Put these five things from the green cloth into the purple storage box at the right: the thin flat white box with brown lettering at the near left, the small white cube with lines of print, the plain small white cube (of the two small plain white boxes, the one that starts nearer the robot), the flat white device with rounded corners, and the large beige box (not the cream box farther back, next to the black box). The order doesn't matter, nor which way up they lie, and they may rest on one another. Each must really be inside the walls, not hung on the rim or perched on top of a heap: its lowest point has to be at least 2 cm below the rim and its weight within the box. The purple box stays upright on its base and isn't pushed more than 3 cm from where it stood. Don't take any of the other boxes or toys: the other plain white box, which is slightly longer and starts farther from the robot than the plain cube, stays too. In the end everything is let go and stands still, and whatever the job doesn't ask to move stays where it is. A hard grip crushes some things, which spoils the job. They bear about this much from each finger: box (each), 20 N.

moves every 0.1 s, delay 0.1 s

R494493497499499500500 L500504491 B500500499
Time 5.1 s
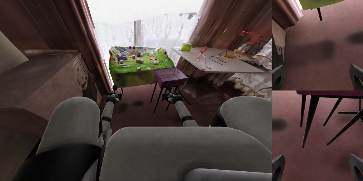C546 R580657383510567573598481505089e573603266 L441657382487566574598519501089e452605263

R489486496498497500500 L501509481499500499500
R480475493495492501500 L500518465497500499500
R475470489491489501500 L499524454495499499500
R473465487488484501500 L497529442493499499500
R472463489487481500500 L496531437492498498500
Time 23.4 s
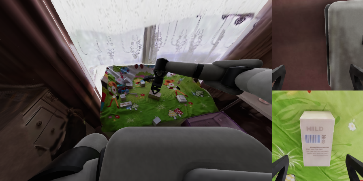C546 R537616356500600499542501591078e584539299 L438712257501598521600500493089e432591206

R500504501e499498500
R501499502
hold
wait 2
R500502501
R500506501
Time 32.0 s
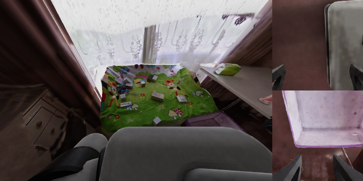C546 R655605274500600500485500599043e607506228 L438712257501598521600500493089e432591206

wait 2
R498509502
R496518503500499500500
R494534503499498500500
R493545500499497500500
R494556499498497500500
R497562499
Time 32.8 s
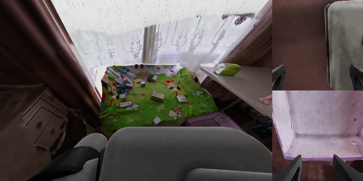C546 R652622278500600502481498598043e610512238 L438712257501598521600500493089e432591206

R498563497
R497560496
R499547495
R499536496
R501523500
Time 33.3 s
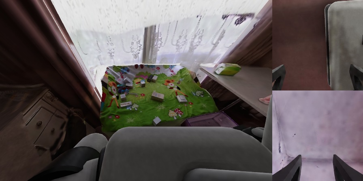C546 R651648276499600499479501598043e613526253 L438712257501598521600500493089e432591206

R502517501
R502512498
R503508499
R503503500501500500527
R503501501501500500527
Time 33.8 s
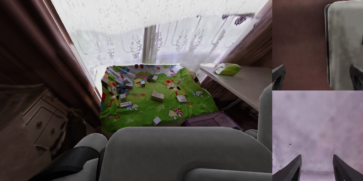C546 R651653276499600499479500598049e613531257 L438712257501598521600500493089e432591206

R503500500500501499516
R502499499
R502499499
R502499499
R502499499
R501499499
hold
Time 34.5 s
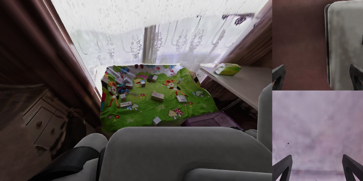C546 R651653276499600500480500598069e613531257 L438712257501598521600500493089e432591206

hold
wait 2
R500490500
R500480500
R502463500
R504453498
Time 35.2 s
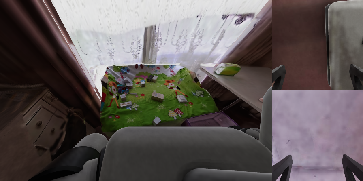C546 R651647277499600500480500598069e613525252 L438712257501598521600500493089e432591206

R501442501
R499436502500502499500
R487438510501504500500
R477443518502505500500
R462459528502506500500
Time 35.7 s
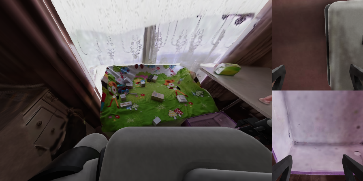C546 R647621279499600498483502599069e609510237 L438712257501598521600500493089e432591206

R456471534502507499500
R450485535501507500500
R448492536501506500500
R448497535500507500506
R444499537500507501506
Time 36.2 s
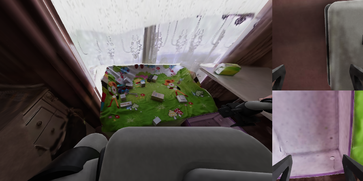C546 R622611298501600500498500600071e606506229 L438712257501598521600500493089e432591206

R443500537500507501505
R444499537500507500500
R444498538500506500500
R443498539501506500500
R442500538501506501500
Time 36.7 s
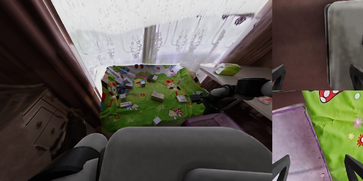C546 R595610316501600500514500599075e608509245 L438712257501598521600500493089e432591206

R441501537500506501500e501519552
R442503536500506500500e498524555
R441506532499505501500
R442509530498505501500
R444503537500505501500
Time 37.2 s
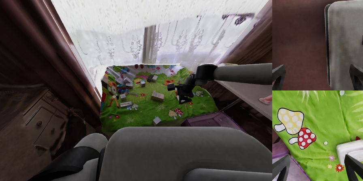C546 R568610334500600499527501596075e605518270 L438712257501598521600500493089e432591206

R443503538501504501500
R443507535500503500500
R453513528
R461515522500500501500
R479519512
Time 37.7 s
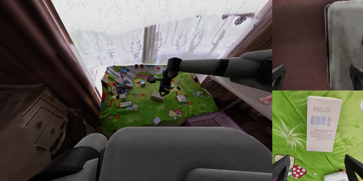C546 R546611349500600499532501595075e593528290 L438712257501598521600500493089e432591206

R492520507
R498513504
R501506504
R501501504
R501501504
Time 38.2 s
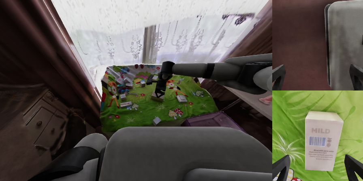C546 R542617350499600498532502595075e590533294 L438712257501598521600500493089e432591206

R501501504
R501501504
R501501502
hold
hold
hold
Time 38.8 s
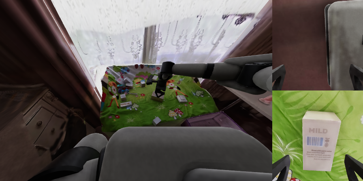C546 R542617351500600499532501595075e590534295 L438712257501598521600500493089e432591206

hold
R500503501501501500500
R499506501500503500500
R499508499499503500500
R499509498499503500500
R500508498500503500500
R499508498499503500500
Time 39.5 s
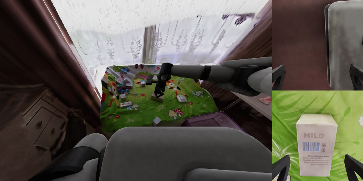C546 R542620352500600501536499593075e589536295 L438712257501598521600500493089e432591206

R499509497
R499508498
R500507498
R500508499
R499508498e497499502
